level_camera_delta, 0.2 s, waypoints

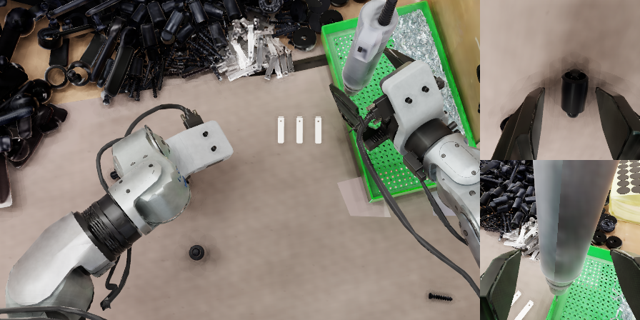R 100 720 266, -53 32 79, 83 0 55, 69. L -137 838 159, 5 100 1, 48 -1 -87, 41. Camera 852, -6 97 22, 100 6 0

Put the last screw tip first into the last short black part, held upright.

R519490467499498498501 L501479500500500499501
